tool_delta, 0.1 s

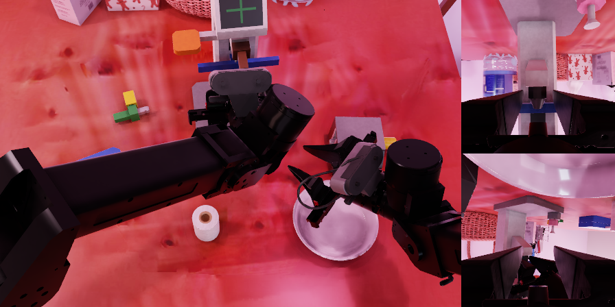R 113 615 328, -72 36 59, -61 8 -79, 42. L 15 569 440, -12 37 92, -99 -2 -12, 41. Camera 711, 0 88 48, 100 0 0

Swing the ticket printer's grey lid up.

R507490491505514484501 L498500492500499499501
